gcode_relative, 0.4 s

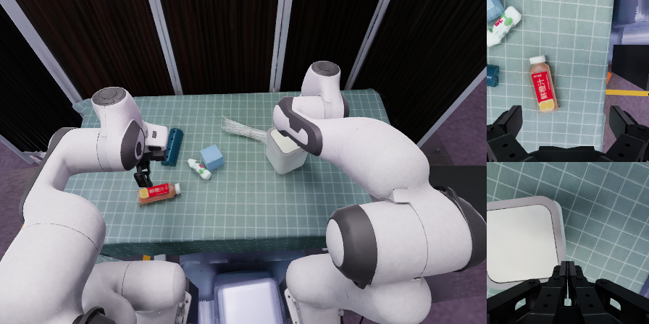R 451 -231 251, 1 2 -100, -95 -31 -2, 2. L 328 251 299, -2 0 -100, -100 -1 2, 85. Camera -108 -16 1101, 50 -2 -87, -4 -100 0

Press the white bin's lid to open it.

T1 G91 G1 X12.9 Y1.7 Z-8.6 A-0.1 B-0.2 C2.1 S0.0
